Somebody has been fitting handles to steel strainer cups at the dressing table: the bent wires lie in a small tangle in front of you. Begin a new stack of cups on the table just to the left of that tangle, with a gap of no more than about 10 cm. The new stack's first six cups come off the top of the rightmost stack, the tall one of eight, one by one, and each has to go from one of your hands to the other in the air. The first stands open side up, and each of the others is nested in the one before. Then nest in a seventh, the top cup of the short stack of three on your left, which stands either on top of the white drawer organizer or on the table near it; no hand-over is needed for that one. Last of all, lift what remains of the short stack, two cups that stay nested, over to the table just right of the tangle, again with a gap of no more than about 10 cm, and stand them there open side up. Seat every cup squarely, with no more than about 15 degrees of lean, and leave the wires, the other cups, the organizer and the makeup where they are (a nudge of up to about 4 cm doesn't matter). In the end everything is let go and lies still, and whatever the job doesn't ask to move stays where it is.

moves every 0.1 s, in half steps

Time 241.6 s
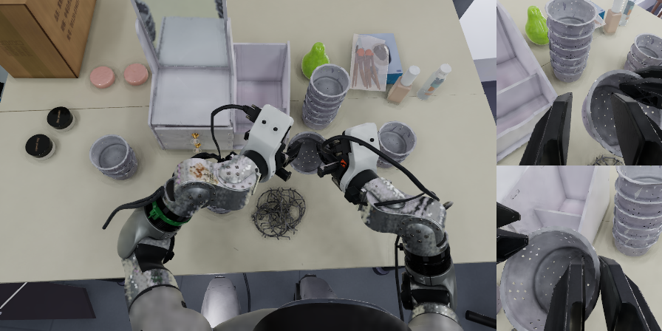C568 R531639316462543582592515535010e570641252 L522635317562545564575490435029e459632271

R496502498 L517540511
R496502498 L515530509
R496502498 L512524507
L510516501
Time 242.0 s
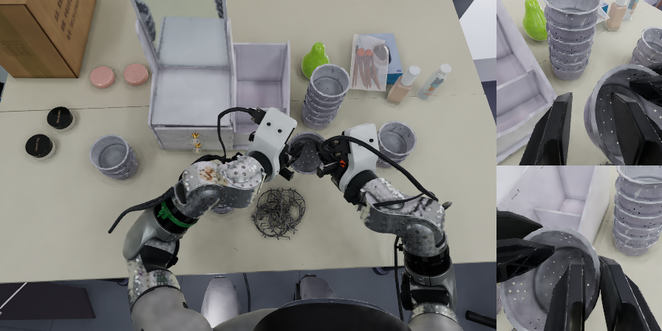C568 R531639316462543582592515535010e570642252 L523639319561546565576490436029e461634270

L508508498
L506504496
L506504496
L506504496
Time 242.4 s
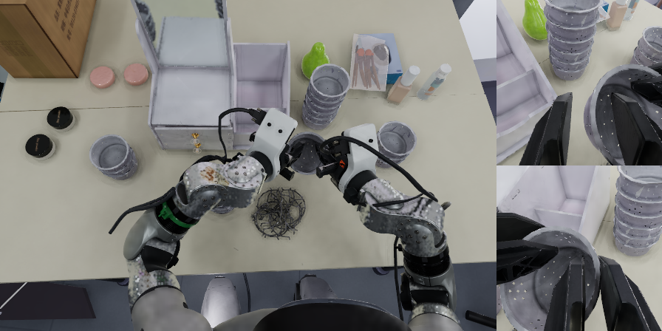C568 R530639316462542582592515535010e570642252 L523640319561546565576490436029e461634270

L506504496
L504502496
hold
hold
hold
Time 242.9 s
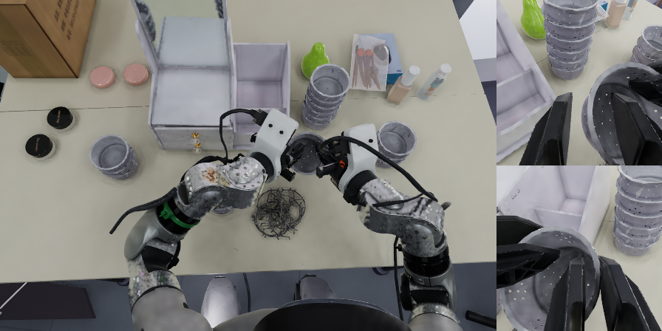C568 R530639316462542582592515535010e570642252 L524640319561546564576490435029e461634270

L502500500500502500471
L502500500500500500471
L500500500500500500484
L498500502500500500490
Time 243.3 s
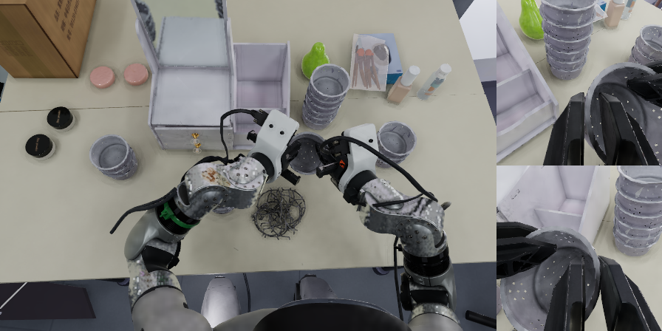C568 R530639316462542582592515535010e570642252 L524640319562546564575490435011e461634270

L500500500500500500490
L500500500500500502490
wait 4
R500500500498498500520
R500500500500498500520
R500500500500500500515
hold
